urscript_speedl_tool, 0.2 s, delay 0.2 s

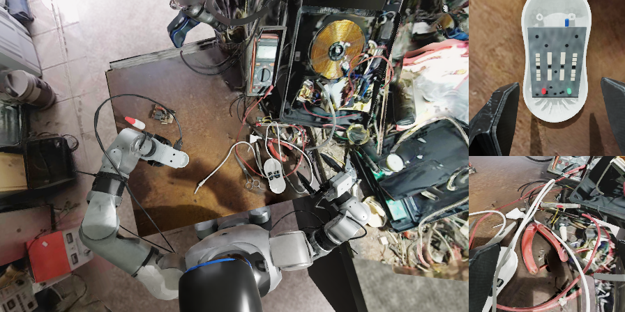R 229 599 23, -57 27 77, 81 4 59, 82. L -214 654 59, 14 99 -8, -37 -2 -93, 54. Camera 705, 1 100 8, 100 -1 0

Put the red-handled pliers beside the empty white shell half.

speedl(in_tool([0.000, 0.000, 0.000, 0.00, 0.00, 0.00]), a=5) # right
rq_move(0) # right
speedl(in_tool([-0.001, 0.000, 0.006, 0.00, 0.00, 0.00]), a=5) # left
rq_move(86) # left
